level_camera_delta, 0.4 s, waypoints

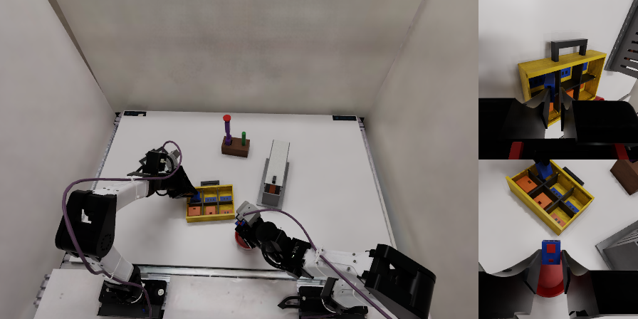R 3 867 328, -63 40 67, 68 -13 72, 26. L -181 913 471, 50 77 40, 82 -57 7, 14. Camera 968, -1 83 56, 100 1 0

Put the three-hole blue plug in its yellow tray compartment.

R500501500500500500474 L503512501501501500486
